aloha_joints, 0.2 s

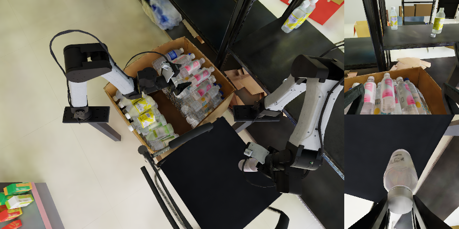R joints 170 87 55 -59 1 113, -240 -356 63, 0 1 -100, 84 -54 0, 30. L joints -75 114 37 68 -10 -2, 150 -56 100, 42 -90 -14, -91 -42 0, 97. Camera -291 2 829, 33 -1 -94, -1 -100 0
[-1.315, 1.982, 0.651, 1.185, -0.178, -0.028, 0.99, 2.962, 1.510, 0.960, -1.023, 0.011, 1.969, 0.30]

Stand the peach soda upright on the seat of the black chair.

[-1.315, 1.982, 0.651, 1.185, -0.178, -0.028, 1.00, 2.964, 1.517, 0.961, -1.034, 0.007, 1.971, 0.56]
